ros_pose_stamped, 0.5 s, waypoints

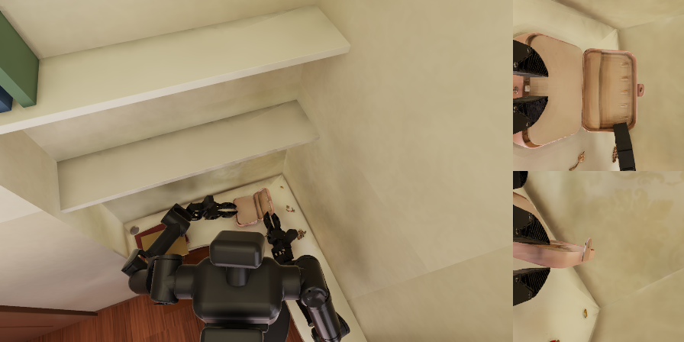R 387 -124 83, 95 25 -19, 12 -86 -50, 27. L 424 63 53, 23 -86 -46, -97 -25 -1, 23. Camera -134 -50 1417, 51 0 -86, 1 -100 1
right_pose: {position: {x: 0.3872, y: -0.1240, z: 0.0825}, orientation: {x: -0.763, y: 0.108, z: -0.589, w: 0.243}}
right_gripper: {position: 0.0271}
left_pose: {position: {x: 0.4244, y: 0.0627, z: 0.0534}, orientation: {x: 0.675, y: -0.525, z: 0.412, w: 0.315}}
left_gripper: {position: 0.0227}

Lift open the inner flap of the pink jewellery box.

right_pose: {position: {x: 0.3852, y: -0.1240, z: 0.0785}, orientation: {x: -0.768, y: 0.107, z: -0.583, w: 0.243}}
right_gripper: {position: 0.0156}
left_pose: {position: {x: 0.4244, y: 0.0627, z: 0.0434}, orientation: {x: 0.676, y: -0.524, z: 0.411, w: 0.316}}
left_gripper: {position: 0.0018}
